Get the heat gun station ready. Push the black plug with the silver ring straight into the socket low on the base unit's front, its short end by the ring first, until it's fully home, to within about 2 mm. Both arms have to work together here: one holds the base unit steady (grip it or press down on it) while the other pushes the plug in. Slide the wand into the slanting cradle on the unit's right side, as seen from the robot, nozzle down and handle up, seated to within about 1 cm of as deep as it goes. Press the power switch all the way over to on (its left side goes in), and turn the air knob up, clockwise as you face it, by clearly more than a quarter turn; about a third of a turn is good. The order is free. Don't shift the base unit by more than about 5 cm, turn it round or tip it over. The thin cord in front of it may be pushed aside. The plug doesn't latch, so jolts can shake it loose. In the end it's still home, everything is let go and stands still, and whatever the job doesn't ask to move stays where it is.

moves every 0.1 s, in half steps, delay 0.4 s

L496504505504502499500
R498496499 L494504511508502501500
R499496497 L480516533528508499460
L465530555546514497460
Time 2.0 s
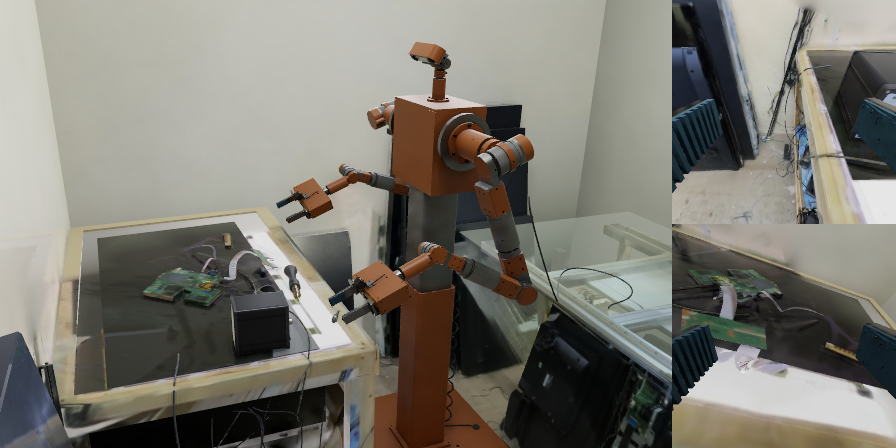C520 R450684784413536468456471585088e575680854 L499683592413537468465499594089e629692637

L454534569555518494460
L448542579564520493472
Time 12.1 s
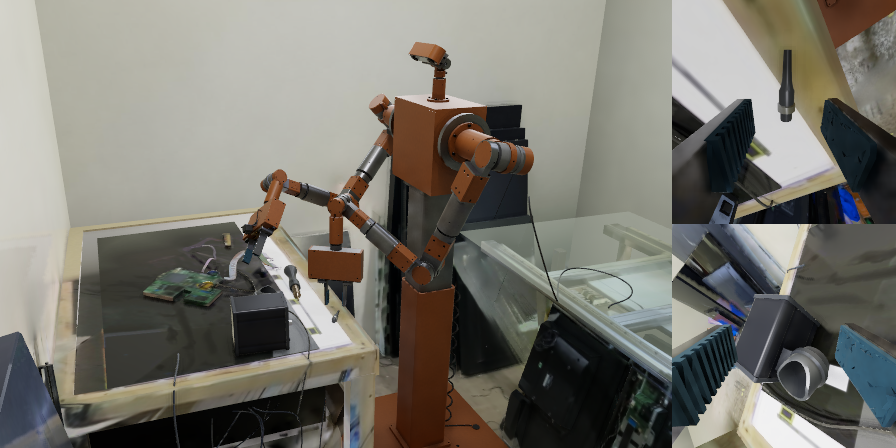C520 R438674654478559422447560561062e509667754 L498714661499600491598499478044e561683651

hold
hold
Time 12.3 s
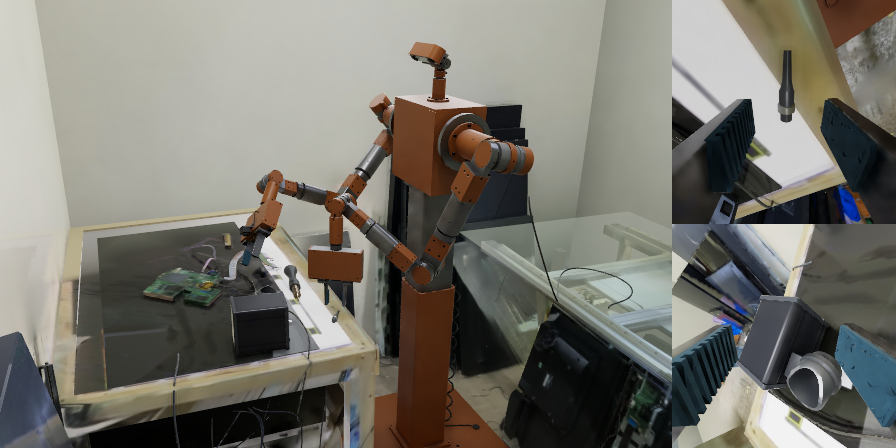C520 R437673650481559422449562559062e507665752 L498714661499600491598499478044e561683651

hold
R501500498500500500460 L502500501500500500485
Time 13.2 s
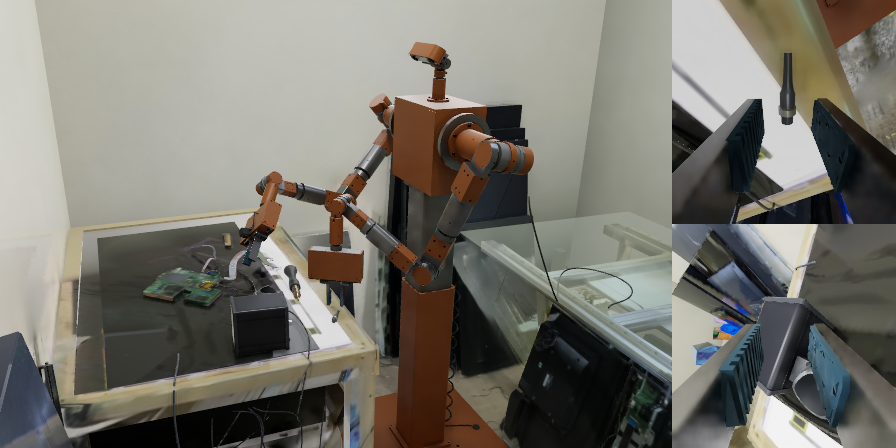C520 R437674647481559421449563559022e507664751 L498715661499600491597499477031e562684651

R505518455 L503530499
R506518453 L502526501
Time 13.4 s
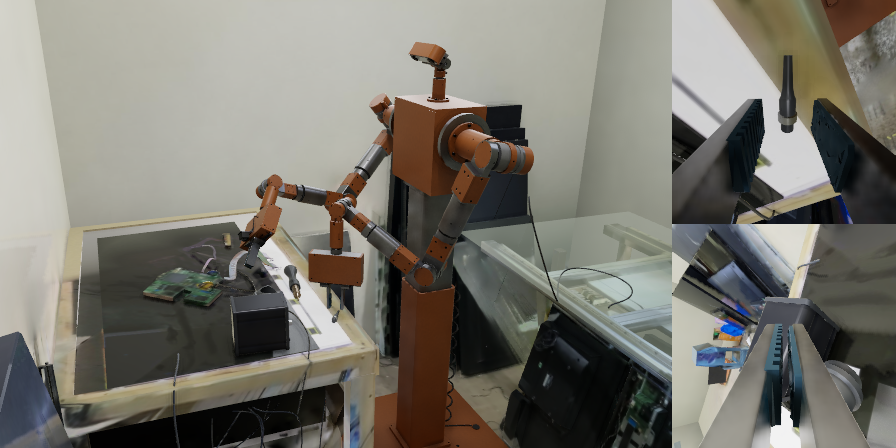C520 R438675643481558421449563559002e507662750 L498718662499600491597499477031e564684650

R504518455 L502514501
R505518457 L500506500
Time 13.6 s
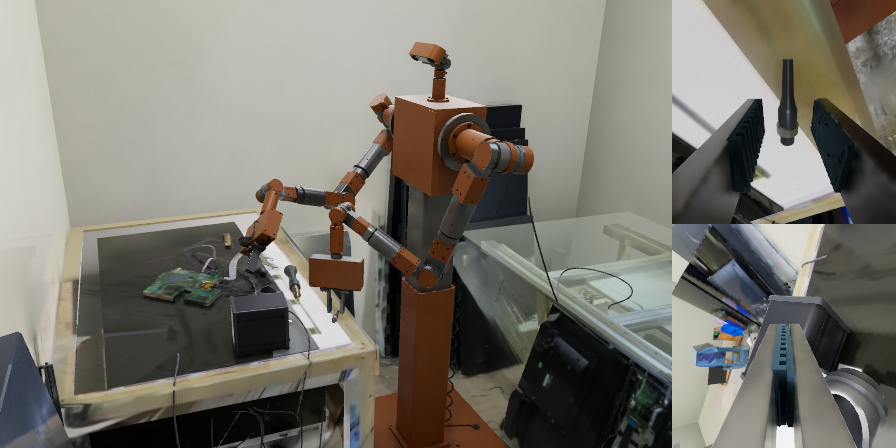C520 R438677638481558421449563559000e506661748 L498722662499600491597499476031e565685650

R505512468 L500502500500502500470
R504508476 L502500501500502500470
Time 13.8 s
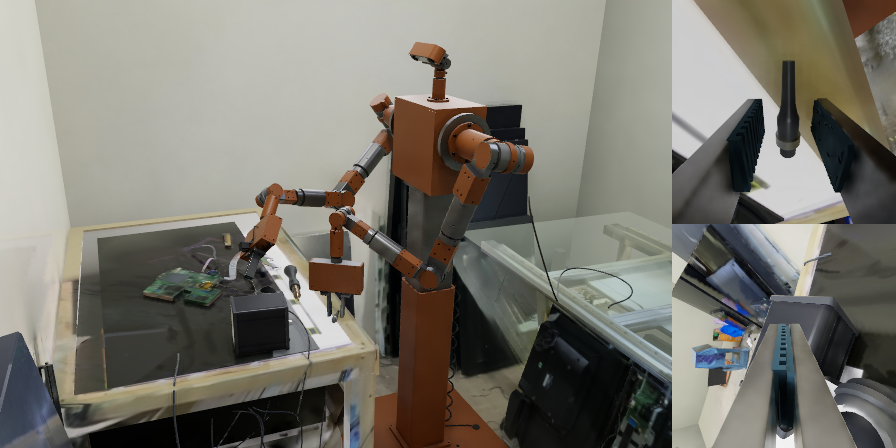C520 R439679634481558421450563559000e505659747 L498725662499600491597499476031e566686649

R502504488 L501500498500500500479
R499500496e489494502 L500500500500500500485
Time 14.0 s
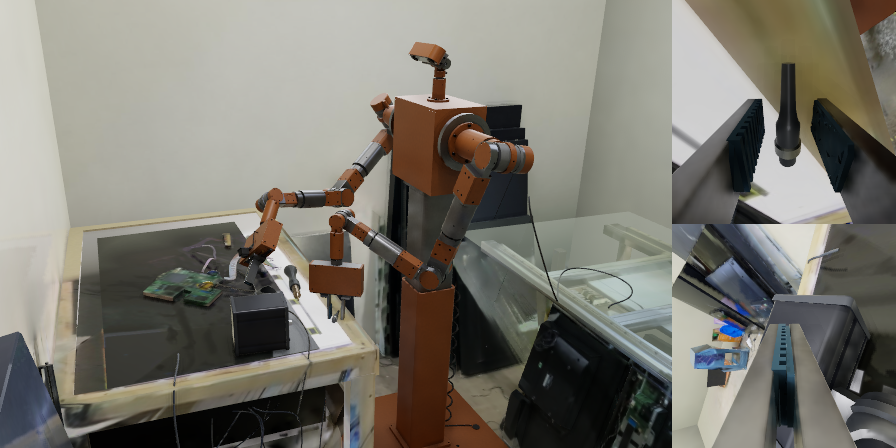C520 R439682629480559421449563559000e504656745 L498726662499600491597499476031e567686649

Re488496504 L500502500500500500485
L500502500500500500485
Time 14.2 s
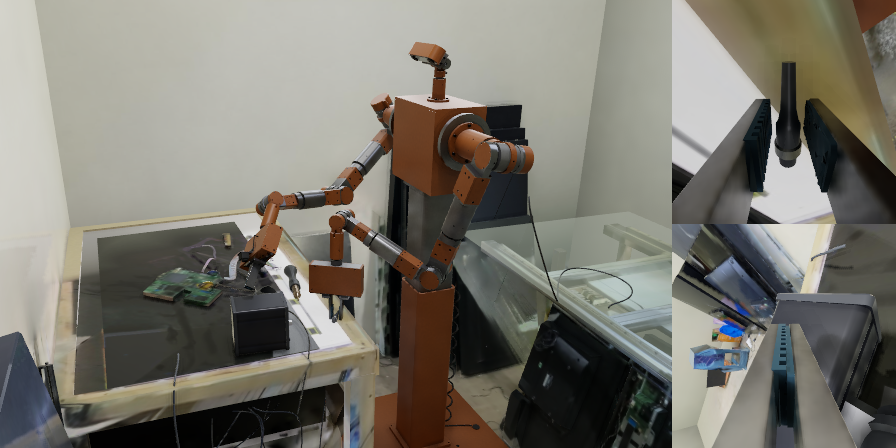C520 R439683625481559421449563559000e504654743 L498726662499600491597499476016e567686649

hold
hold
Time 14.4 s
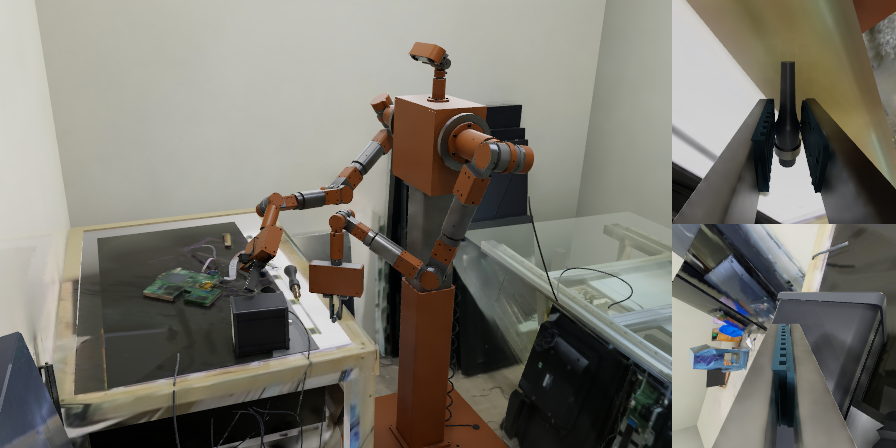C520 R440683625481559421449563559000e503653743 L498726662499600491597499476016e567686649

hold
R500502500 L500494500
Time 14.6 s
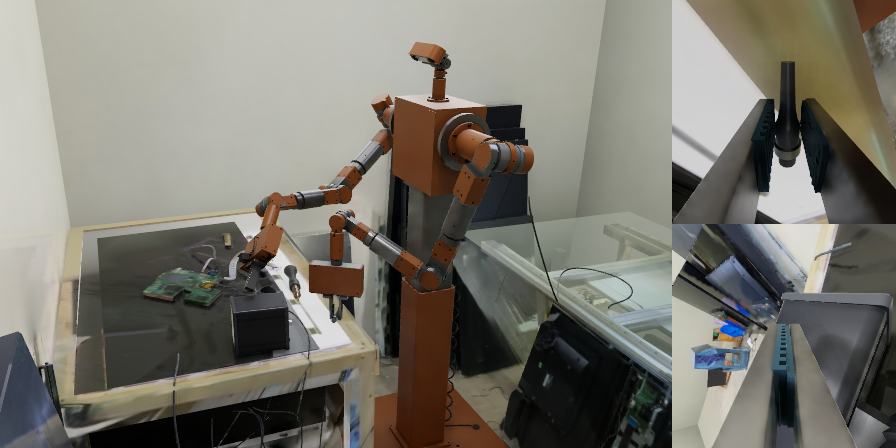C520 R440683624481558421449563559000e503653743 L498726662499600491597499476016e567686649

R500504500 L500488500
R502508501 L487476489502516501490
R502512501 L477468477502532501490
R502514501 L459464460500550500490
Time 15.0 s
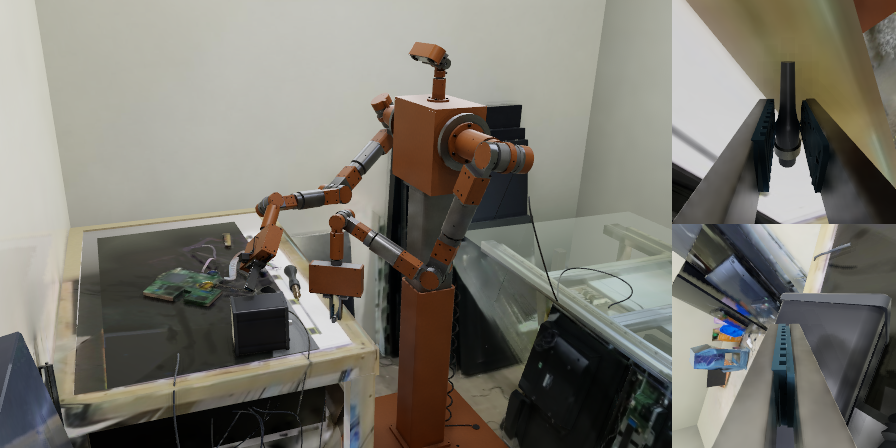C520 R440683624481559421449563559000e503653743 L498726662499600491597499476016e567686649

R501518503 L448466449500566500490
R501518503 L443476441499570502490
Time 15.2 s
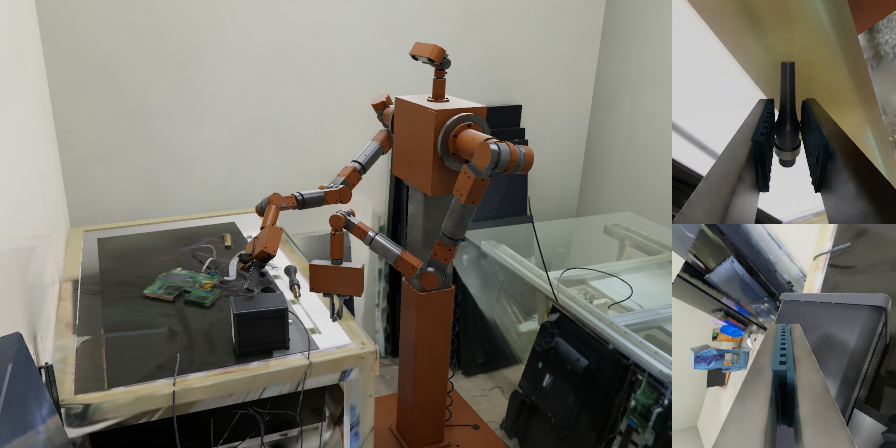C520 R440683624481558421449563559000e503653743 L498725662499600492596499474016e566686648

R501518503 L441488440499572502490
R501516503 L443496439499570502490
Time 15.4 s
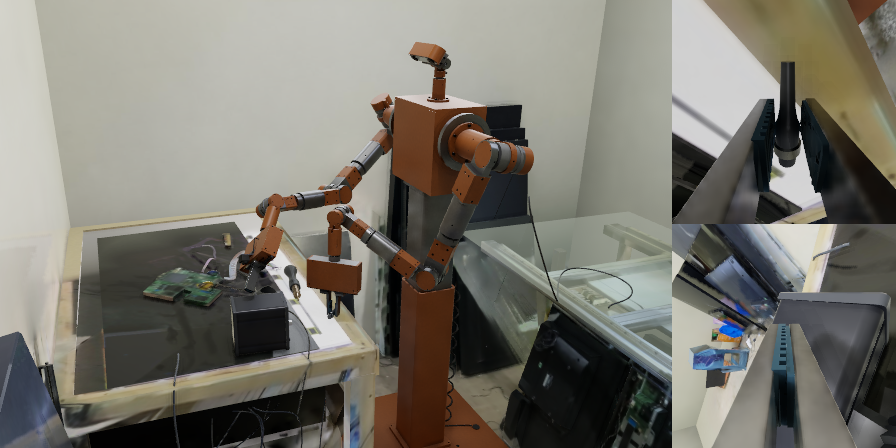C520 R440684624480558421449562559000e503654744 L495721659498600493591499459016e562684643

R501514503 L443498439497568501490
R500510500 L457498453497552501490
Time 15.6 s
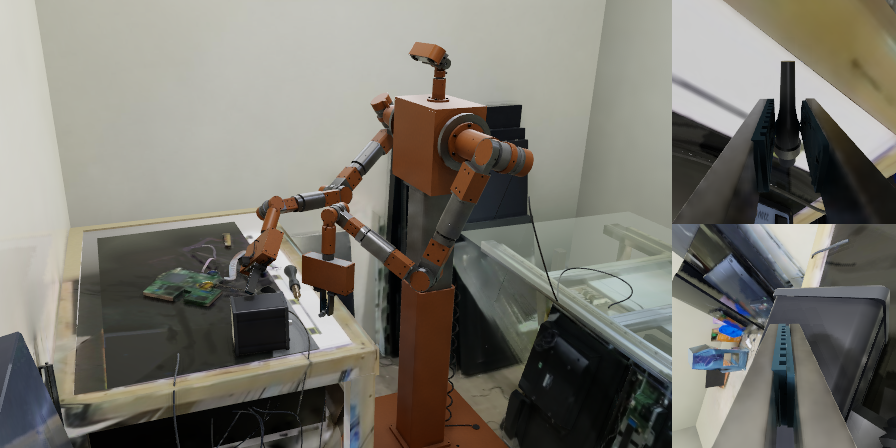C520 R440686625480558421449562559000e503654744 L490718654496600494577499437016e557681635

R500506500 L469496463497538501490
Re490500505 L483498481497520501490
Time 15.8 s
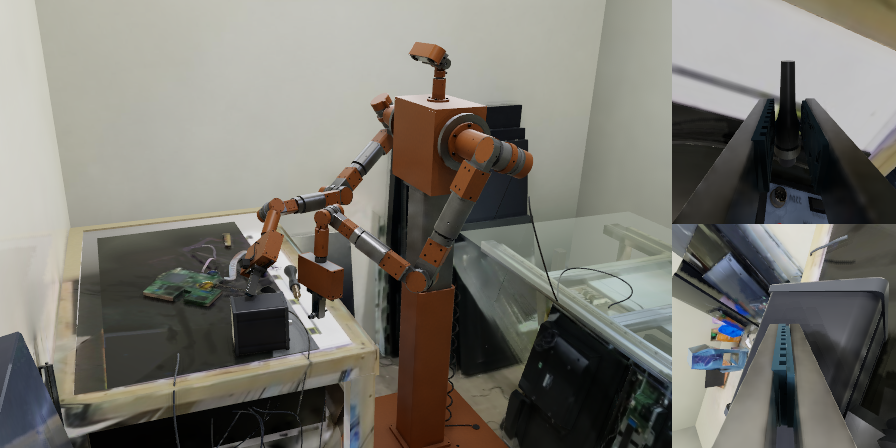C520 R440688625480558421449562559000e503655744 L484718648494600496557500418016e553677625

Re489498507 L495498492
hold
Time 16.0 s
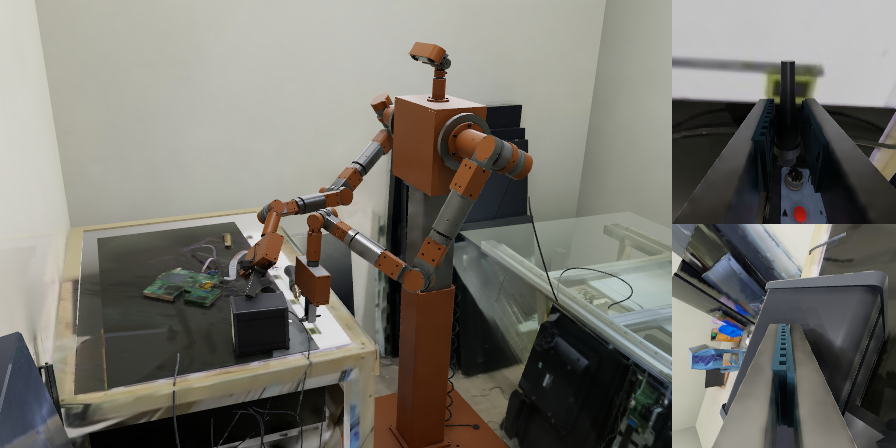C520 R440689625480558421449563559000e504655744 L478718643493600497536500407016e550673617

hold
hold
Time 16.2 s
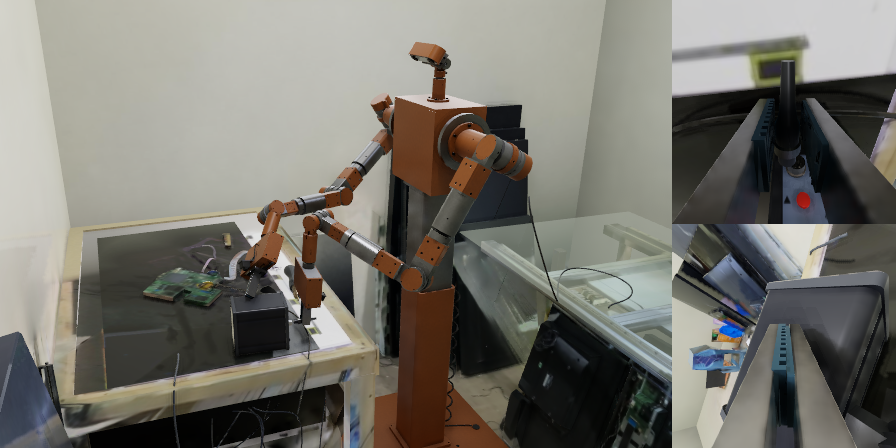C520 R440689625480558421449563559000e503655745 L476717639493600497525499403016e549671614

hold
hold
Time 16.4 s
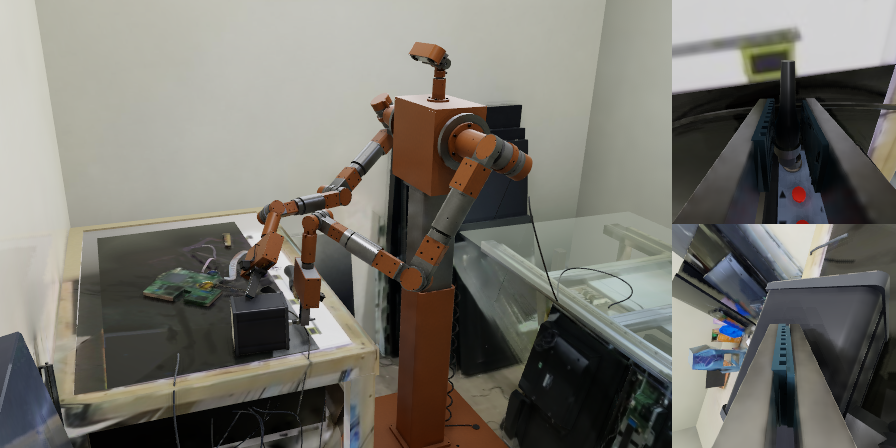C520 R440689625480558421449563558000e503655745 L475717639492600497524499403016e548671613

L497502497
L496504494
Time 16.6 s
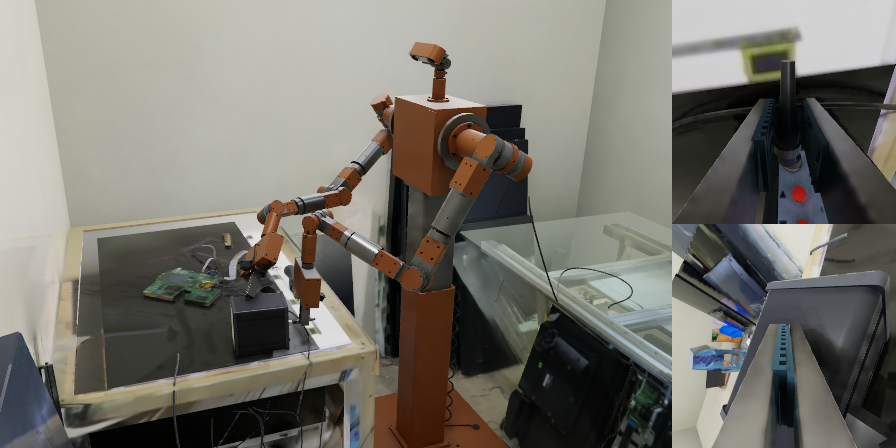C520 R440689625480558421449563559000e503655745 L475717639492600497524499403016e548671613

L495510492
L494516494
L495514496
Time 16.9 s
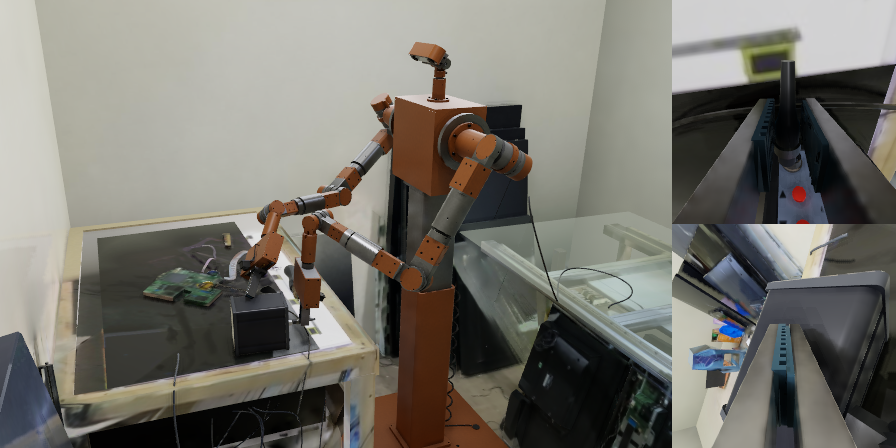C520 R440689625480558421449563558000e503655745 L475717639492600497524499403016e548671613

L497512497
L496506499
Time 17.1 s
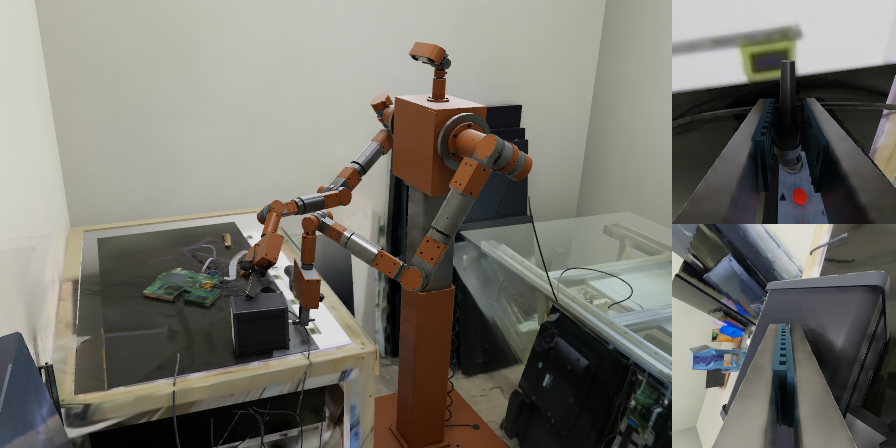C520 R440689625480558421449563558000e503655745 L475718639492600497524499403016e548671613

L496502499
hold
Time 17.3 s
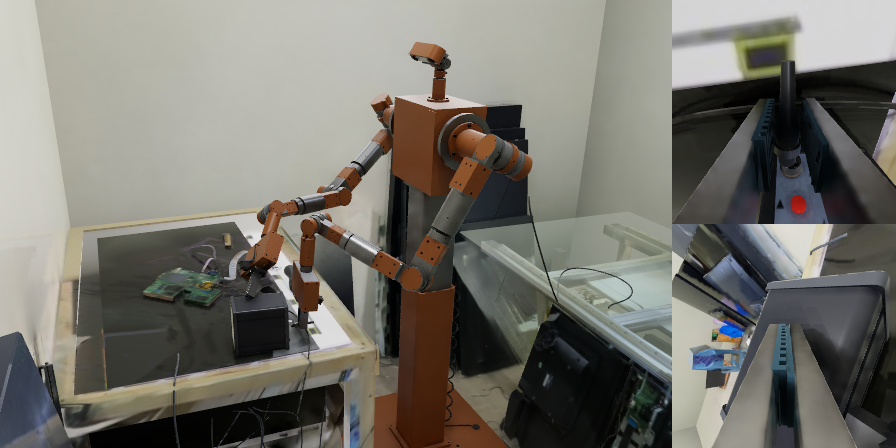C520 R440689625480558421449563558000e503655745 L474720638492600497524499403016e549671612

hold
hold
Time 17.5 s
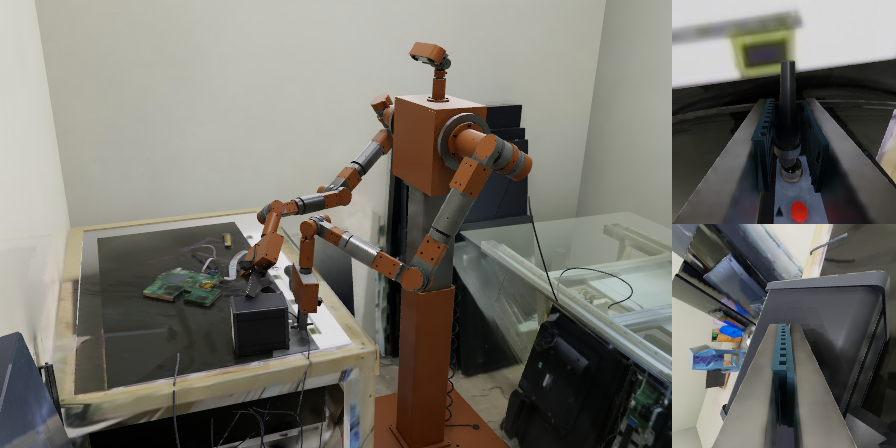C520 R440689625480558421449563558000e503655745 L474721638492600497524499403016e549671612

hold
L499498497
